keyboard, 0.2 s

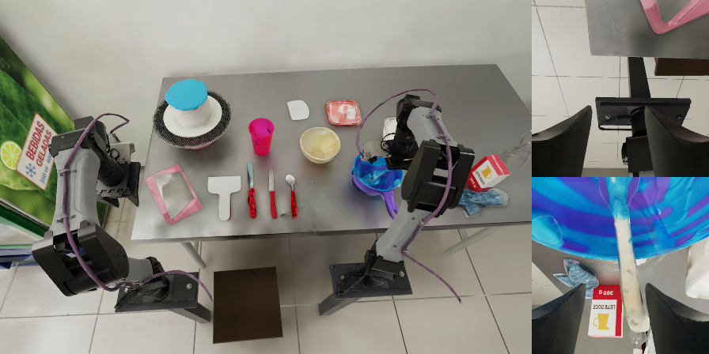R 464 779 524, 21 98 -2, -5 3 100, 57. L -380 710 349, -1 99 13, 100 0 7, 50. Camera 890, 0 86 52, 100 0 0

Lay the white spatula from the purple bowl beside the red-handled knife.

R> d4 s2 i1 L> x1
